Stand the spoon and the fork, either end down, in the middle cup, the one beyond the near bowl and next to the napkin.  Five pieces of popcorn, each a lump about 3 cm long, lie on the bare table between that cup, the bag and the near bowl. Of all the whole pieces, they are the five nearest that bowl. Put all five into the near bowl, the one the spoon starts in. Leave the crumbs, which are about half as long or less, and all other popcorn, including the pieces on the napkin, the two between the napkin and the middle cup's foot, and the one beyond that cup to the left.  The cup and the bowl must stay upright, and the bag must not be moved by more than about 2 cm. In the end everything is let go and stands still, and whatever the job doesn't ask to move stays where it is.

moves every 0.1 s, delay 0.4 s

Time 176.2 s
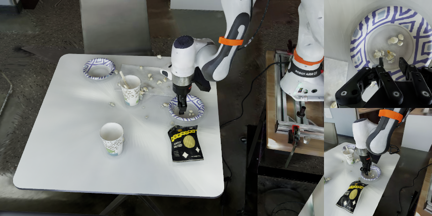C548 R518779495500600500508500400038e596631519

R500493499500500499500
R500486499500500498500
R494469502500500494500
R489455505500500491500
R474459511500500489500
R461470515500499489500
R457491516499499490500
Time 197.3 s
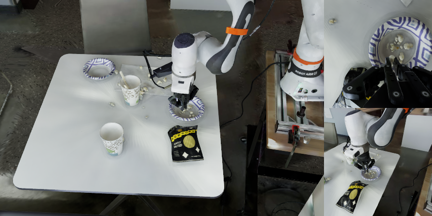C548 R522772489503600503585496553012e598628528

R497509501498497502490
R496507500498497502490
R496509498
R495510497
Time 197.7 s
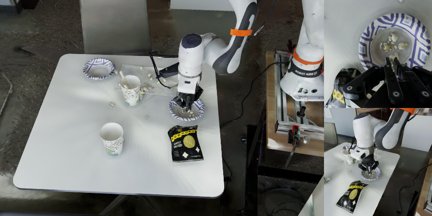C548 R525774491501600502585498553012e599628529

R494510496
R494509495
R494508495
R494506494
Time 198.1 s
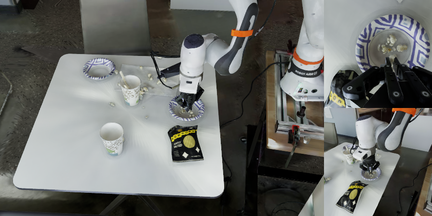C548 R526776492500600501584499554012e599628529

R493505494
R493505494
R493505495
R493504495499500500519
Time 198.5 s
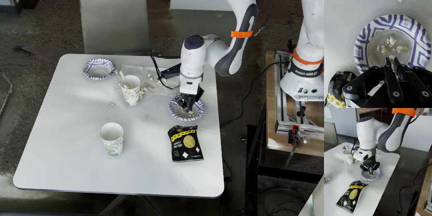C548 R526777492500600501584499555012e598628529

R493503497499500500519
R494502498500500500519
R496501499500500500509
hold
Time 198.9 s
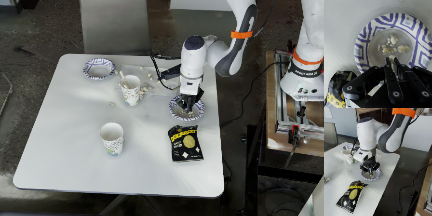C548 R526778491500600500583500555012e597629529

hold
hold
R502499501
R502499501
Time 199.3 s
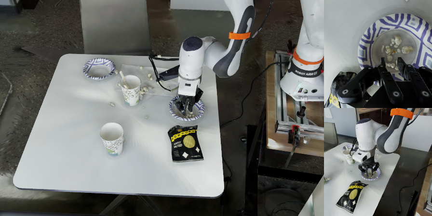C548 R524779490500600500583501555031e596630530

R502499501
R502499501
R502499501
R502499501
R502499501
R502499501
R501499501
R501499501
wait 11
R501493500
R501486500
R502468498
R504452496
R507440493
R510433492
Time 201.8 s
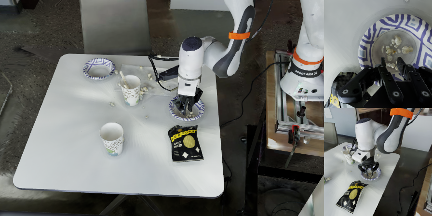C548 R524778491500600501583500555030e598629529

R513439492
R514447492
R513463494
R510476496498498499500
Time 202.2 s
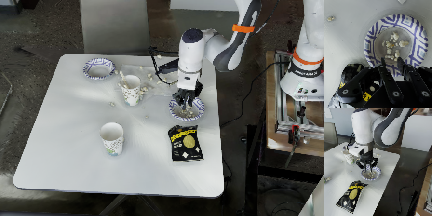C548 R524763488500600501585500553030e606623527

R506488498498498499500
R503496500497498499500
R501500500497497499500
R500501499497497498500
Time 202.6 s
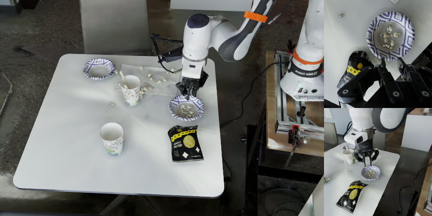C548 R527749485499600502585500553030e617618524

R500501499497498499500
R499500498497498499500
R499500498497498499500
R499500498498498499500
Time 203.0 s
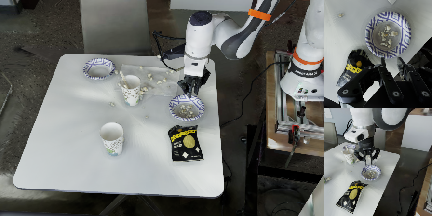C548 R528748486499600503585499553030e619617523

R499501498
R499501498
R499501498
R499501498
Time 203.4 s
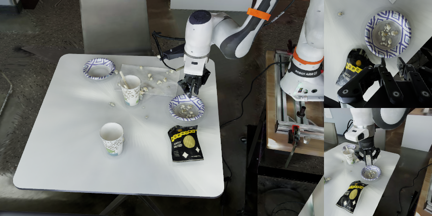C548 R528748486500600501584499555030e619617523

R499501499
R498501499
R498501499
R498501499
R498500499
R498500499
R498499499
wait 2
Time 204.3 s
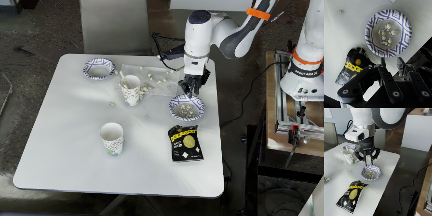C548 R528748485500600501583499555030e619617524

hold
hold
hold
hold
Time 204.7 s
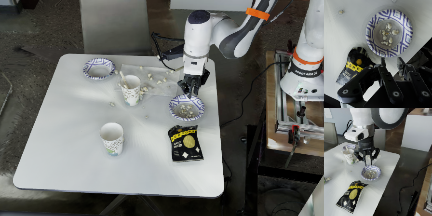C548 R528748485500600500583500555030e619617524

hold
hold
hold
hold
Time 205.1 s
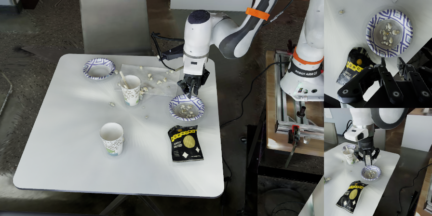C548 R528748485500600500583500555030e619617524

hold
hold
hold
hold
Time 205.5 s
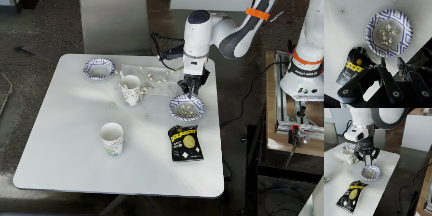C548 R528748485500600500583499555030e619617524

hold
hold
hold
hold
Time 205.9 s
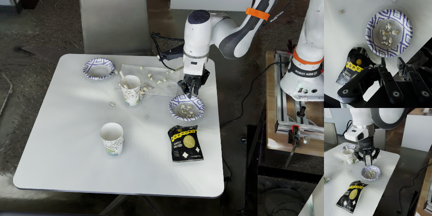C548 R528748485500600500583499555030e619617524

done
